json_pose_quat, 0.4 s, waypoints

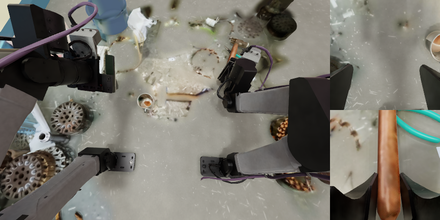R 411 -264 38, 88 -29 -39, -34 -94 -8, 27. L 257 227 174, 54 -4 -84, -10 -100 -1, 86. Camera 58 1 556, 29 3 -96, 5 -100 -2
{"right": {"position": [0.411, -0.264, 0.038], "rotation": [0.062, 0.815, -0.168, 0.550], "gripper": 0.027}, "left": {"position": [0.257, 0.227, 0.174], "rotation": [0.010, 0.959, -0.047, 0.280], "gripper": 0.086}}

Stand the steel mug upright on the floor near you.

{"right": {"position": [0.477, -0.166, 0.040], "rotation": [-0.040, 0.791, 0.049, 0.608], "gripper": 0.000}, "left": {"position": [0.258, 0.227, 0.174], "gripper": 0.087}}
